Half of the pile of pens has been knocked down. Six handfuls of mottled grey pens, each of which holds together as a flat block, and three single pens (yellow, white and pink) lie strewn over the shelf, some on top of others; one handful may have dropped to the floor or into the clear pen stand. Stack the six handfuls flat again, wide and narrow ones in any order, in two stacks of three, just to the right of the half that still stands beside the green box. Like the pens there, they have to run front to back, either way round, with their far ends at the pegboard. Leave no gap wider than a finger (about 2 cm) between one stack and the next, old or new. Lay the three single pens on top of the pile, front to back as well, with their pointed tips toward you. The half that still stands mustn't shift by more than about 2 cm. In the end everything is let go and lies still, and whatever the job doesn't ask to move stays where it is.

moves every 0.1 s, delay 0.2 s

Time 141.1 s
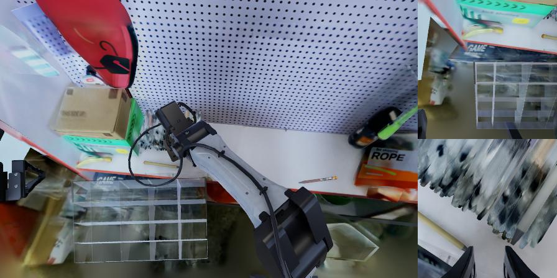C561 R483651327476588542586499552025 L407606285498589545600499505098

R477510478499450504500
R479516478498453503500
R479525482497463502505
R479532488496472501505
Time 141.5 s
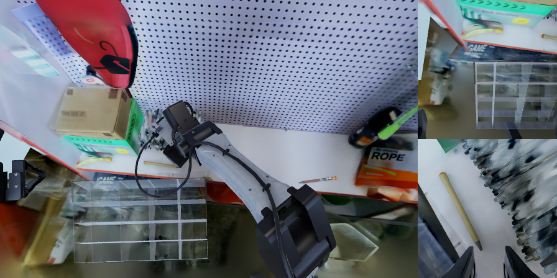C561 R478652322458587527554499584025 L407606285498589545600499505098

R485526492495482501500
R490515495496489502500
R492505497497493503500
R493502497497495503500
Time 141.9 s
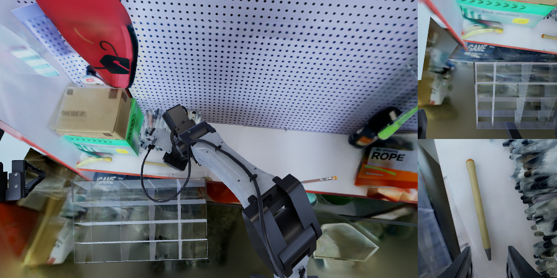C561 R475660319455588516532499595030 L407606285498589545600499505098

R494502498496496503500
R494502498496496503500
R495504498496497503500
R498507496496498501500
